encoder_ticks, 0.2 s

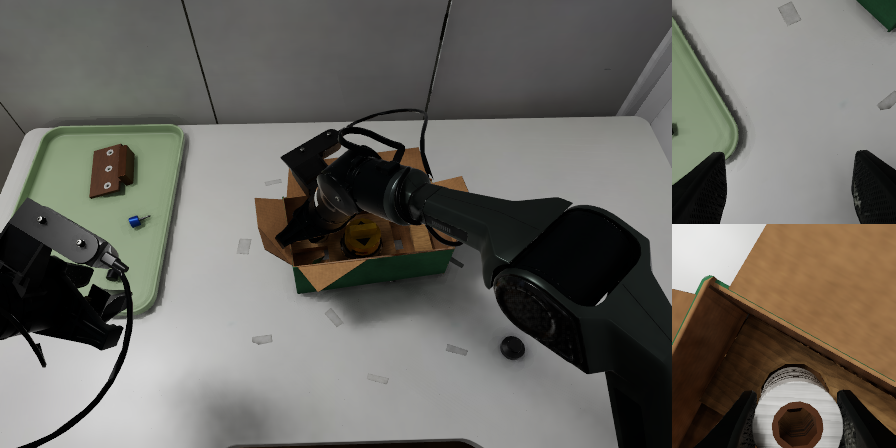R joints 39 129 -93 -5 37 7, 403 19 57, 32 23 -92, 59 -80 1, 33. L joints 4 53 -35 -25 48 47, 226 248 209, 49 -29 -82, -51 -86 -1, 52. Camera -1 -2 698, 53 -1 -85, -2 -100 0
2496,3520,994,1988,2471,2132,33,2094,2656,1650,1760,2599,2583,52

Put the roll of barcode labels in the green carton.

2495,3529,998,1987,2462,2139,22,2094,2656,1650,1760,2599,2583,52
